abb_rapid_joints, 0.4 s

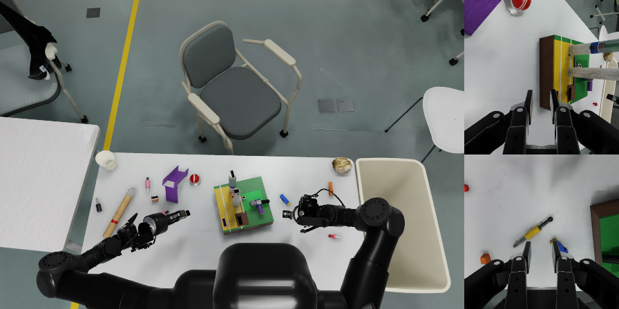R joints 81 -26 -29 92 -28 2 -43, 339 -210 119, 22 -6 -97, 3 100 -6, 30. L joints -32 61 -15 -102 -129 11 0, 311 230 144, 44 -57 -69, 19 -69 70, 24. Camera 28 29 1372, 41 3 -91, 6 -100 0
T_ROB_R: MoveAbsJ [81.4,-26.0,-29.2,92.2,-27.7,1.5,-43.3], vmax, fine, tool0;
T_ROB_R: g_MoveTo 30.0;
T_ROB_L: MoveAbsJ [-32.2,61.4,-15.1,-101.8,-129.2,10.6,0.0], vmax, fine, tool0;
T_ROB_L: g_MoveTo 24.3;

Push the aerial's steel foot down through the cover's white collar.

T_ROB_R: MoveAbsJ [79.4,-24.4,-30.5,89.5,-15.3,-11.2,-43.6], vmax, fine, tool0;
T_ROB_R: g_MoveTo 30.2;
T_ROB_L: MoveAbsJ [-32.1,61.2,-15.0,-102.0,-129.2,10.7,-0.1], vmax, fine, tool0;
T_ROB_L: g_MoveTo 24.4;
